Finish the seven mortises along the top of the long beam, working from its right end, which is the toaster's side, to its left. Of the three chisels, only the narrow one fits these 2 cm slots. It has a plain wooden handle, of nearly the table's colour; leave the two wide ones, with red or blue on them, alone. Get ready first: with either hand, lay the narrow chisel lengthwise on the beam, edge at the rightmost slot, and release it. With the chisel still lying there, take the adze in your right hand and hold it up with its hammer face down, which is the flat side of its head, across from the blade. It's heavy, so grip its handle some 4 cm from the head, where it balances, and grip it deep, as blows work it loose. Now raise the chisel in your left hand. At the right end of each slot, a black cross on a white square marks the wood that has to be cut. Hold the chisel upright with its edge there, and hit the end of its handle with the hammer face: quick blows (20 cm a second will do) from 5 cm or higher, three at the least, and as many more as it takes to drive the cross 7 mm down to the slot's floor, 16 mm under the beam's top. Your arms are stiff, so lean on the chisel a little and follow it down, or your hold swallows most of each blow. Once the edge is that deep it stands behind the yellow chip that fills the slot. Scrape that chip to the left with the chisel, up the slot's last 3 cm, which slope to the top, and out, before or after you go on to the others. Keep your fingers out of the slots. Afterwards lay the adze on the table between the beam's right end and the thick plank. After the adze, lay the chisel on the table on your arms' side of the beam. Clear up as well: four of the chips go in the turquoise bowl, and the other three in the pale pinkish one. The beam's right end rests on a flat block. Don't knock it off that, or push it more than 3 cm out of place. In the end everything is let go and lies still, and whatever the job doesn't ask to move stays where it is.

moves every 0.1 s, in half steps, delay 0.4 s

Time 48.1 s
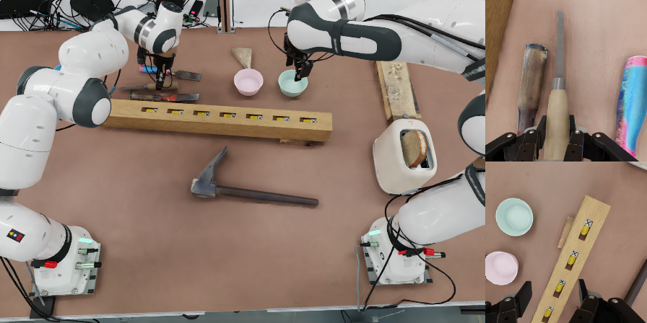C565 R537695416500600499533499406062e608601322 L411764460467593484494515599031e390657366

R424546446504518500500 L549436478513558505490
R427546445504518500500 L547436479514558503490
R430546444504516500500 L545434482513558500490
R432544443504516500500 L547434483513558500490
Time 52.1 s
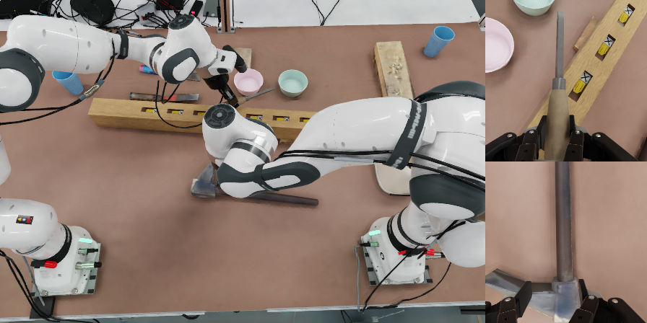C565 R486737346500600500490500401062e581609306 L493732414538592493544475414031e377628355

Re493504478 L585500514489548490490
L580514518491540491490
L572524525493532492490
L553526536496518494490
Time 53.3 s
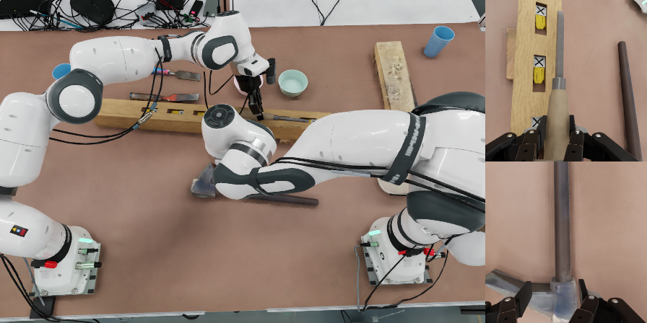C565 R486737346500600499490499401062e579610301 L516737404531586461490462408031e397657363

Re496504478 L499520542506496501490
L499518542506496501490
L499516542506496501490
L501512543506496501490
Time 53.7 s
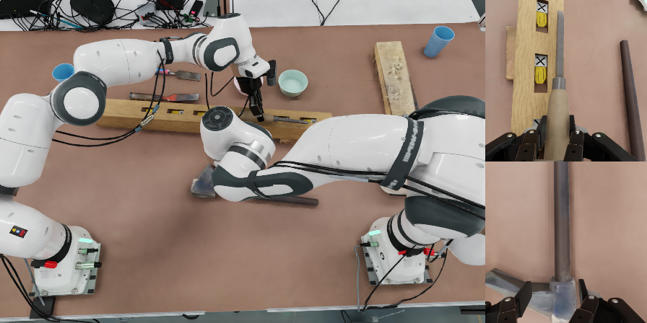C565 R486737345501600500490500400062e578611299 L516740404531587460490462408031e399659363

L501510543507496499490
L501510543507496499490
L501510543507496499490
L501510543507496499490
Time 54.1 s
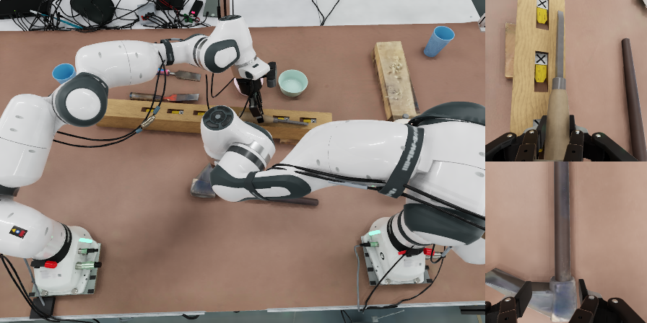C565 R486737345501600500490500400062e578611297 L516741404530587460490461408031e399660363

L502506539505494498490
L504502536505494498490
L503502530
L502502523
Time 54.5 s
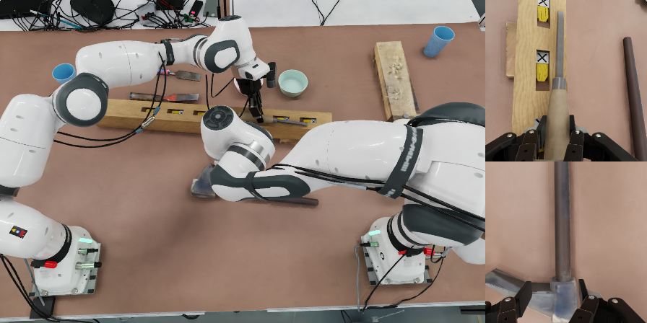C565 R486737346500600500490500401062e578611297 L516742405530587461490462408031e399660363

L501502521
L501502521
L501502521
L500496518
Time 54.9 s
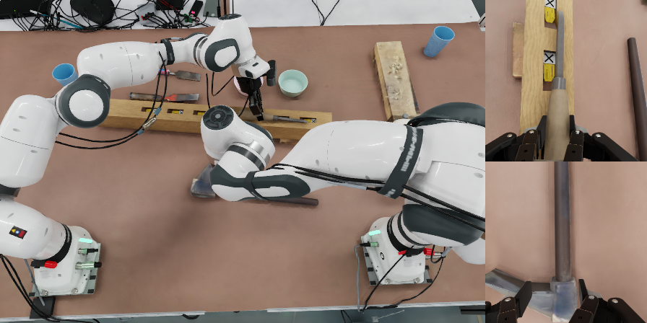C565 R486737346500600500490500400062e578611297 L516742407530587462490463408031e400661363

L500488518
L501486516
L499484515
L499486515
L499488506
L499492502
L500494500
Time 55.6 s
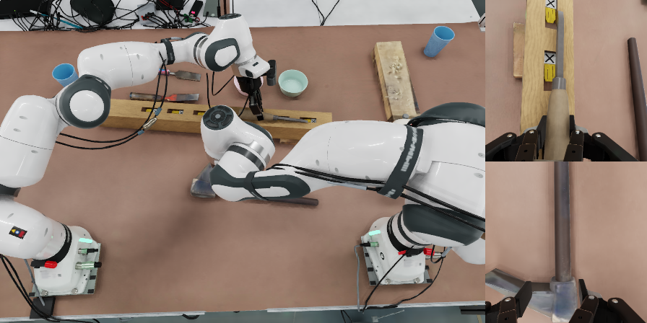C565 R486737346501600500490500400062e578611297 L516742408530588462490464407031e400662363

L501498498
L501502498
hold
hold
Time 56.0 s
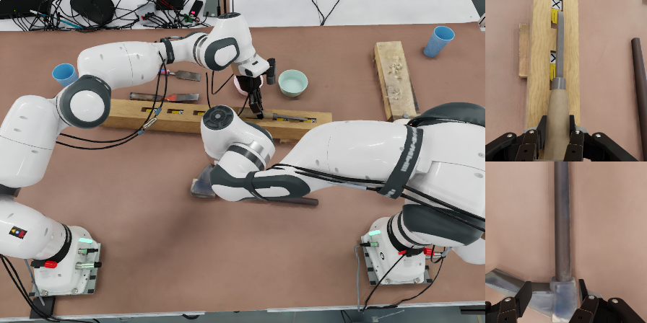C565 R486737346500600500490500400062e578611297 L516742409531588464491465407031e400662363

hold
hold
L501502498498498499514
hold
hold
L500500500500500500500
L500500500
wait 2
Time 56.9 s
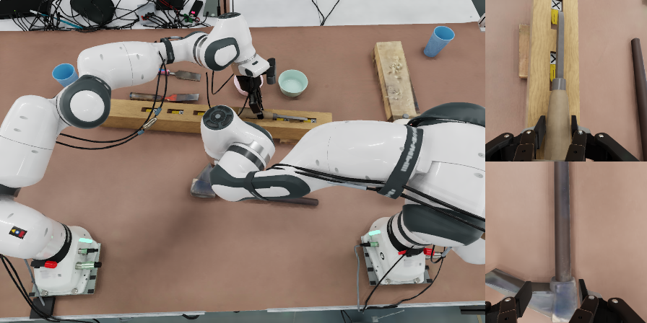C565 R486737346500600500490500400062e578611297 L516742409531588464491465407041e400662363

L499494502
L496488504
L490470511
L485452517
Re494506481 L475428523
Re493508478 L466408523
L453396512503502499500
R499506502 L443390502504504496500
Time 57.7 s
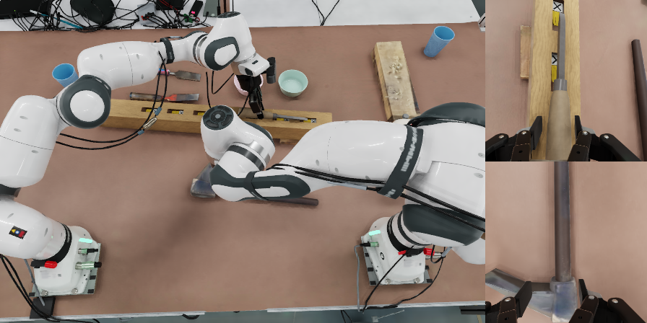C565 R486737346500600500490500400062e578611296 L516741410532588464491465407045e400662363

R500508504 L430394487508504493500
R500504504 L420400477511504492500
R497500505e492508480 L412408466513504493500
R496498503e493508478 L406416459512504495500
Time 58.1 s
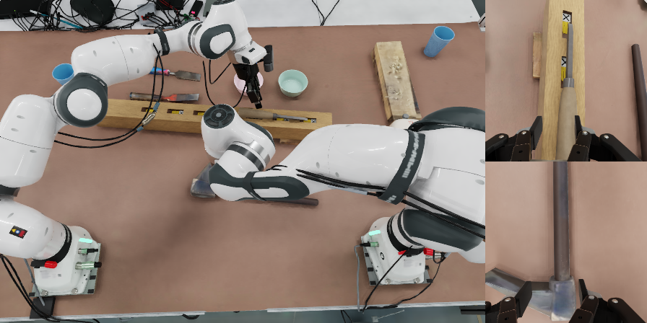C565 R486736345500600499490499400062e578612295 L514732416534588467493467406045e398659363

R497510501 L406420455512502495500
R498526495 L407422453512502495500
R499550493 L409424454512502495500
R501568494 L408428456512502495500
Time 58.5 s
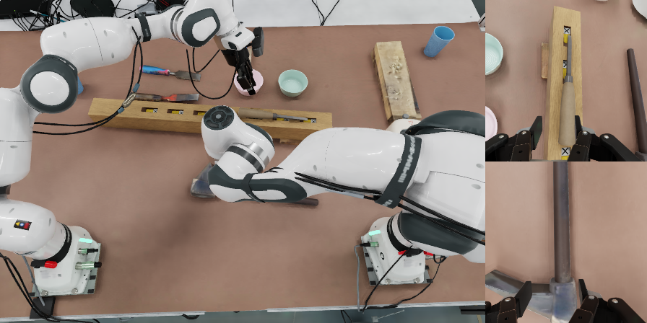C565 R486737346500600499490499401062e577612293 L507718420540588473492475404045e386646364

R498582495 L409430458512500495500
R499590497502502501500e453544483 L410432461512500495500
R501594503e452546489 L409436463512498495500
R503586508 L413442463512498495500e443408400
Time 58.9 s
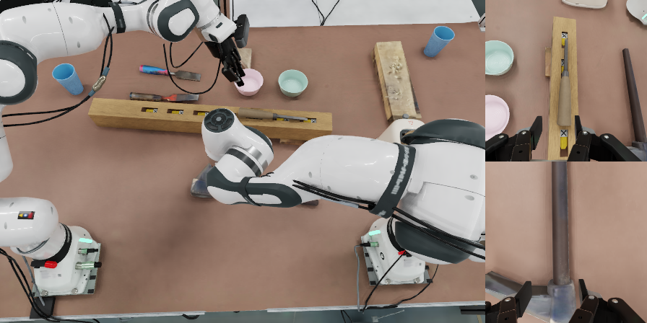C565 R486740345501600499490499400062e574615290 L498705419545587480491483402045e372632360

R500564509 L429464464509498500500e464424412
R498552508 L437476466508498502500
R494540504 L446482468507498504500
R492536503 L453484469506498501500
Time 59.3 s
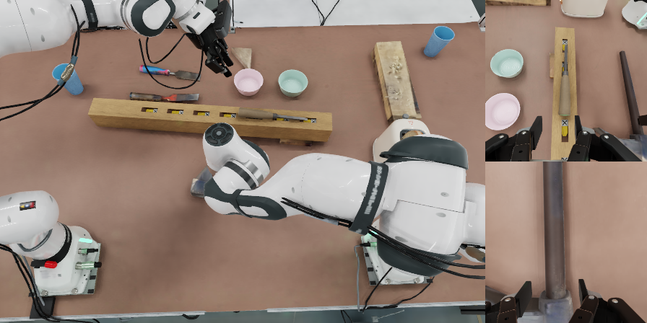C565 R486753343501600500490500401062e568620287 L488692418551585487490490401045e361622352

R492532503 L455488473
R492530503 L459494475
R492526503 L465500476501498503500
R492524503 L470500476
